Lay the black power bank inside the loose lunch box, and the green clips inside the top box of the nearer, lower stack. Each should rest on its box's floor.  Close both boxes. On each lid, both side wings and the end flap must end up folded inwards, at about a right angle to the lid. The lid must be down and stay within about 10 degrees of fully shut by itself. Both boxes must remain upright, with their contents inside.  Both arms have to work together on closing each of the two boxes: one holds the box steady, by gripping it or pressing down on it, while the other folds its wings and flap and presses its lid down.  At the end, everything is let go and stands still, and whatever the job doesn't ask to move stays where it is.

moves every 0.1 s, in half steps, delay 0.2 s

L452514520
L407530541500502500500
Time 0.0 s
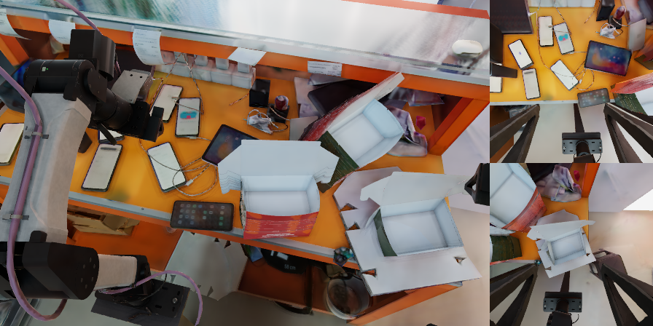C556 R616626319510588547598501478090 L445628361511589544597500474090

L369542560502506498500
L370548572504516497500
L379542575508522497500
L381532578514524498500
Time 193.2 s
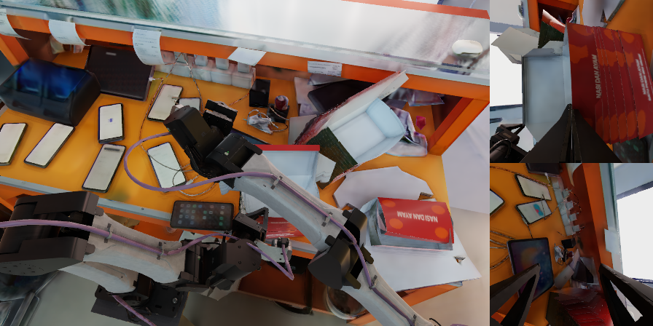C556 R483643377503543590537416539084 L513664329549526583493596474000

R502470502507502507500
R502474500505502505500
R502476500
R502474498
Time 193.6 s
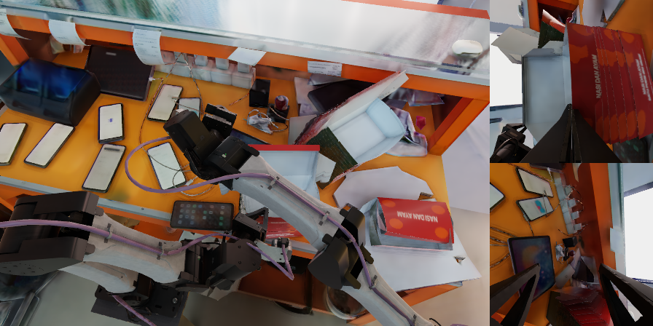C556 R483643378504542590538416538084 L513664329549526583493596474000

R504484497
R502502498
R502508498
R502508498
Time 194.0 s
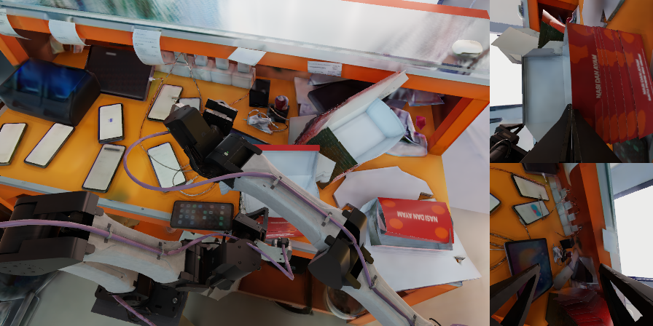C556 R484639378503540592540416536084 L513664329549526583493596474000

R500506500
R498512502
R498510502
R496510501
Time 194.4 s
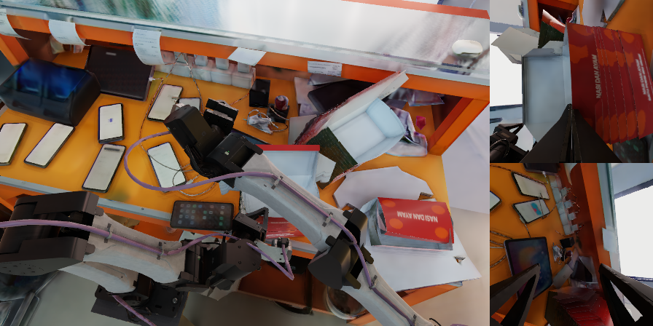C556 R484639377503541591539416536084 L513664329549526583493596474000

R496510501
R498526500
R500542498
R501550496
R497512496507500509500 L500504498
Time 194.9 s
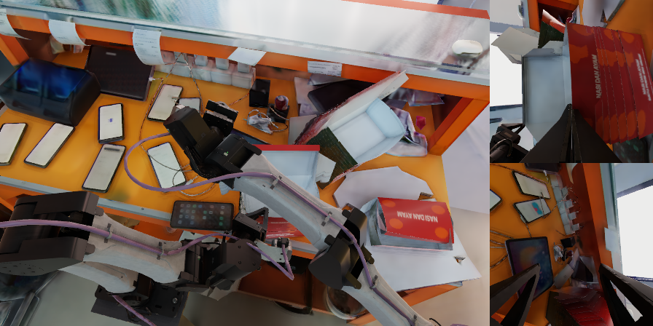C556 R484647377505544590536415539084 L513664329549525583494596474000

R507502493505500507500
R506484487507500509500
R510458470501496506500
R511452458490494501500
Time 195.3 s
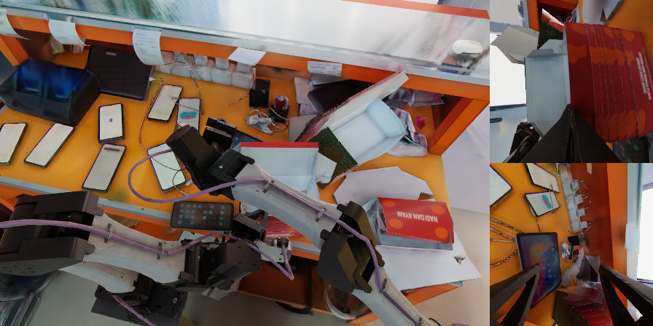C556 R483652376504543590537416539084 L513664329549526583493596474000

R512448450484490500500
R511446444480488501500
R518442439482486502500
R524440436484486504500
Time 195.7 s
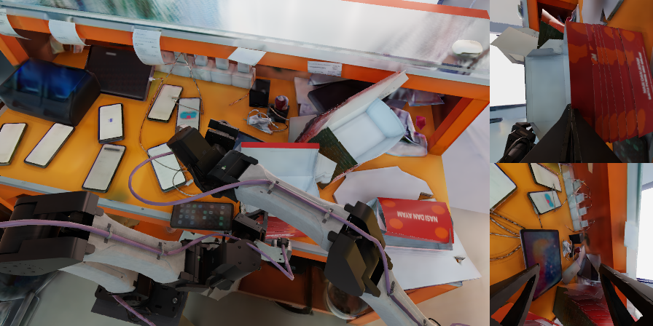C556 R486651371504548587535417544084 L513664329549526583493596474000

R530444436485486506500
R532452439485486506500
R545462444483486510500
R555470444483484512500
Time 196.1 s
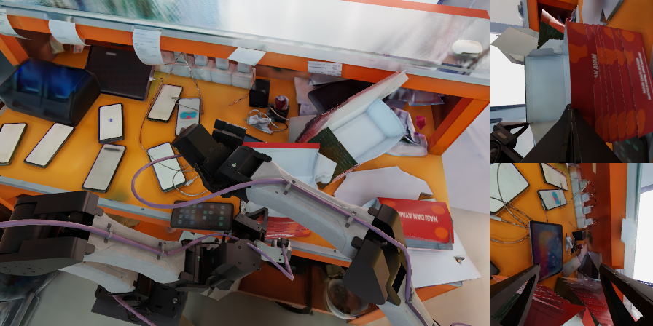C556 R490644364499554584533421552084 L513664329549526583493596474000

R560472454488486520500
R557466470496490529500
R533464490501494526500
R510468499503494522500
